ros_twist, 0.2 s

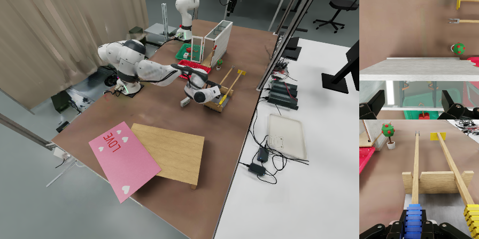R 664 -293 55, 5 81 -58, 100 -7 0, 24. L 519 291 403, -1 1 -100, -4 -100 -1, 87. Camera 846 -1158 864, -30 51 -81, 87 48 -2

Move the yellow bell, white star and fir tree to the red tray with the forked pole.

right_twist: {linear: {x: -0.010, y: -0.002, z: 0.118}, angular: {x: 0.01, y: 0.03, z: -0.03}}
right_gripper: {position: 0.000}
left_twist: {linear: {x: 0.000, y: 0.000, z: 0.000}, angular: {x: 0.00, y: 0.00, z: 0.00}}
left_gripper: {position: 0.088}
